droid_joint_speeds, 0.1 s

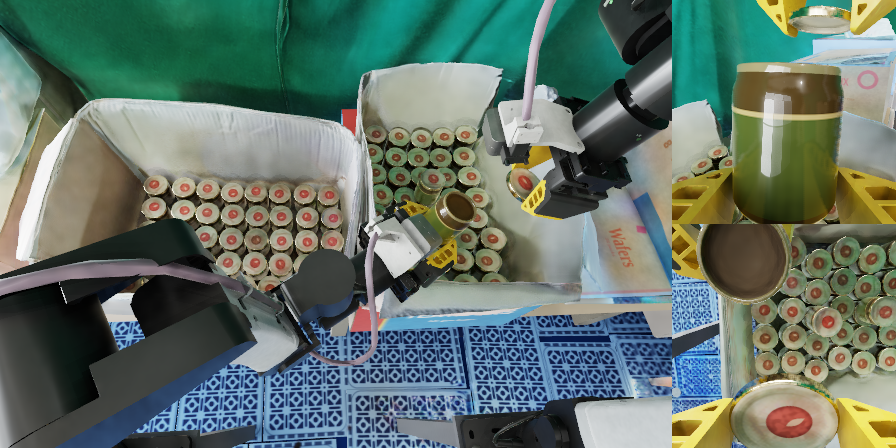R joints -2 91 91 -89 -15 -88, 277 -240 538, 2 26 -97, 100 -6 0, 48. L joints -58 120 40 82 0 3, 259 -147 461, 52 -85 5, -85 -52 -6, 48. Camera 53 5 888, 46 -5 -89, -5 -100 3

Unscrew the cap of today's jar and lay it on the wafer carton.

[-0.30, 0.07, 0.03, 0.01, 0.06, -0.11, 0.97, 0.00, 0.00, 0.00, 0.00, 0.00, 0.00, 0.96]
